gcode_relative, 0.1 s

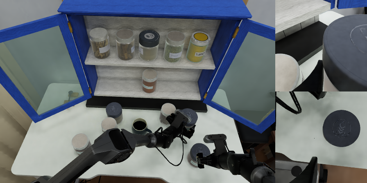R 181 -286 200, 38 4 -92, 11 -99 0, 99. L 388 -226 132, 66 -64 -39, -69 -72 -1, 85. Camera -90 4 965, 62 2 -79, 4 -100 0

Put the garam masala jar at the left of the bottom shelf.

T2 G91 G1 X0.2 Y0.3 Z0.3 A0.0 B0.0 C0.0 S62.1
